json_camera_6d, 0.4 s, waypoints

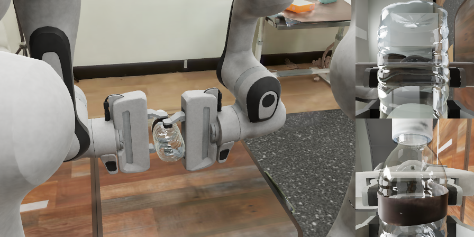R -20 42 826, -94 19 -29, 1 85 52, 60. L -34 27 852, 98 -11 19, 0 86 52, 57. Camera 636, 0 -85 -52
{"right": {"position": [-0.020, 0.042, 0.826], "rotation": [-0.345, -0.485, 0.804, 0.011, 0.854, 0.520], "gripper": 0.060}, "left": {"position": [-0.034, 0.027, 0.852], "rotation": [0.217, 0.506, -0.835, -0.001, 0.856, 0.518], "gripper": 0.057}}

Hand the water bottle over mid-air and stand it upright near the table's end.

{"right": {"position": [-0.021, 0.042, 0.827], "rotation": [-0.353, -0.485, 0.800, 0.003, 0.855, 0.519], "gripper": 0.053}, "left": {"position": [-0.034, 0.027, 0.852], "rotation": [0.218, 0.507, -0.834, -0.002, 0.855, 0.519], "gripper": 0.078}}
